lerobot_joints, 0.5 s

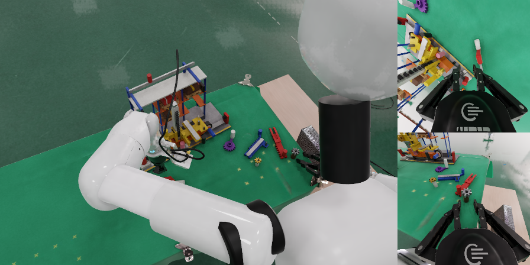R joints 1 -48 -28 55 17 -42 -74, 324 -302 34, 82 29 -50, 33 -94 0, 38. L joints -95 54 87 -72 103 58 5, 487 198 106, 24 -17 -96, -71 64 -29, 38. Camera -133 351 1196, 52 -24 -82, -42 -91 0
{"right_j1.pos": 1.2, "right_j2.pos": -47.8, "right_j3.pos": -28.3, "right_j4.pos": 55.4, "right_j5.pos": 17.2, "right_j6.pos": -42.2, "right_j7.pos": -73.5, "right_grip.pos": 39, "left_j1.pos": -95.0, "left_j2.pos": 54.2, "left_j3.pos": 87.2, "left_j4.pos": -71.5, "left_j5.pos": 102.6, "left_j6.pos": 58.2, "left_j7.pos": 4.8, "left_grip.pos": 38}

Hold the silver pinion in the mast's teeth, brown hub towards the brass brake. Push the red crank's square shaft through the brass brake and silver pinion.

{"right_j1.pos": 1.2, "right_j2.pos": -47.8, "right_j3.pos": -28.3, "right_j4.pos": 55.4, "right_j5.pos": 17.2, "right_j6.pos": -42.2, "right_j7.pos": -73.4, "right_grip.pos": 39, "left_j1.pos": -91.1, "left_j2.pos": 52.4, "left_j3.pos": 84.0, "left_j4.pos": -63.6, "left_j5.pos": 93.7, "left_j6.pos": 57.6, "left_j7.pos": 6.8, "left_grip.pos": 39}
